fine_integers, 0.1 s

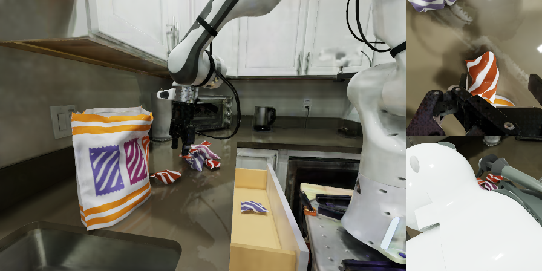R 550 -53 110, 9 8 -99, -80 60 -3, 80. Camera 237 528 308, 35 -91 -21, -93 -36 1
55031,-5313,11006,-13467,27070,456,8048

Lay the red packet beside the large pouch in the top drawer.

56645,-4138,9579,-14097,27101,602,8044
